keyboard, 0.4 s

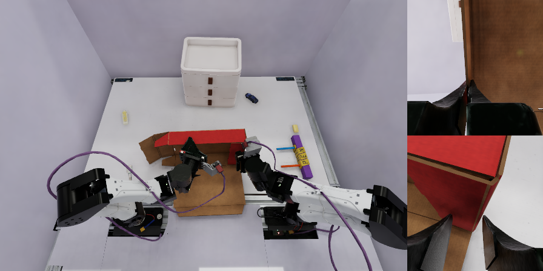R 144 746 343, -27 36 89, 96 -2 29, 39. L -57 668 369, 33 5 94, 0 100 -6, 3. Camera 853, -1 86 51, 100 2 0

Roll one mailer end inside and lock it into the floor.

R> f2 w5 i1 e12 l2 x13 L> x3
